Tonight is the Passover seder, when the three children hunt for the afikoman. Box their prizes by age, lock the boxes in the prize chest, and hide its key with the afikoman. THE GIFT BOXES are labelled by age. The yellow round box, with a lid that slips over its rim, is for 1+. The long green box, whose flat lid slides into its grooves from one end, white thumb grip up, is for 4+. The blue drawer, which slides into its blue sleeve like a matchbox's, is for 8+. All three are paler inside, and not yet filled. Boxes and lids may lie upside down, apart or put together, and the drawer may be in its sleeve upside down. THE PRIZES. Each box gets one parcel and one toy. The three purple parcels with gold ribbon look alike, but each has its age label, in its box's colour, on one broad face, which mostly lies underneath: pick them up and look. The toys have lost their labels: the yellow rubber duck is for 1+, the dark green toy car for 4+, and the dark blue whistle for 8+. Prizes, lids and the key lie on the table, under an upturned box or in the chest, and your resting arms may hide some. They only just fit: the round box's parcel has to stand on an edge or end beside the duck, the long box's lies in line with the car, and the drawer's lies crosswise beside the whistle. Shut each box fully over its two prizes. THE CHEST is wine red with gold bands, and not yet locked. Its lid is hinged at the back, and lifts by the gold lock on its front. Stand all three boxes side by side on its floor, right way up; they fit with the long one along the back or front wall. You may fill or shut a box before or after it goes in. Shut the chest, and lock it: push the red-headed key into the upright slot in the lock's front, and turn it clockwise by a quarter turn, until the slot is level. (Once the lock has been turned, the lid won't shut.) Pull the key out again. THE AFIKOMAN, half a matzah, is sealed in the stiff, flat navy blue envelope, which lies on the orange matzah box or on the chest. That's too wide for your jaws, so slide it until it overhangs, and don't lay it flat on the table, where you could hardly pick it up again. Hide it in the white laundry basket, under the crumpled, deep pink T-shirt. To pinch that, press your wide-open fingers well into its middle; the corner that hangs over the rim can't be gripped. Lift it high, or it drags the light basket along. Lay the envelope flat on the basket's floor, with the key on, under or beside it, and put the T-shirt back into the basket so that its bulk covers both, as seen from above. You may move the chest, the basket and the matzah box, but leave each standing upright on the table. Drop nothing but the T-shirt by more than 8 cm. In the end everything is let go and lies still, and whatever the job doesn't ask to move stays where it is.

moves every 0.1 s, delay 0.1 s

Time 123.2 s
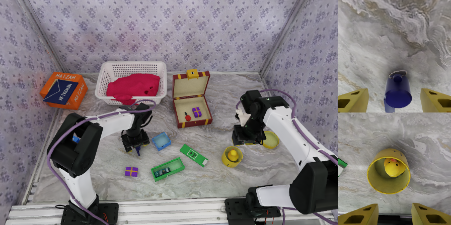C555 R577680338499600499600501506031 L470710347499600498590501544049

hold
hold
hold
hold
L500500500500500500467
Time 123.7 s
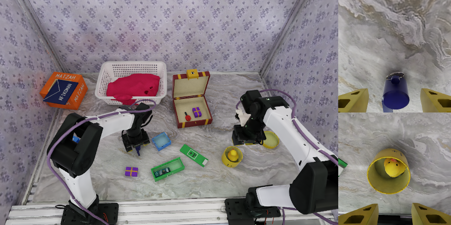C555 R577680338499600499600501506031 L470710347500600499590501543049

L500500500500500500467
L500500500500500500483
L500500500500500500493
L500500500500500500493
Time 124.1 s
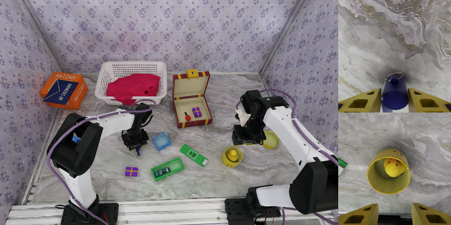C555 R577680338499600499600501506031 L470710347499600499590501543024

L500500500500500500493
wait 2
L498485496498498501490
L495469491496496502490
L517461499497488502504
L540456510499480501500
L560466519502477499490
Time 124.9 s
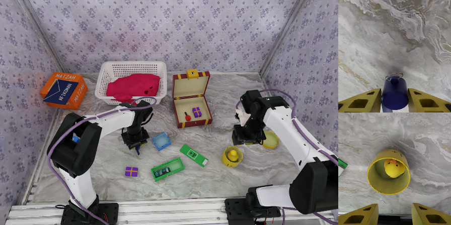C555 R577680338499600499600501506031 L472705349499600498589502546024

L564484516499477499490
L539506504496483501490
L519515498495489502504
L504509494496493502500
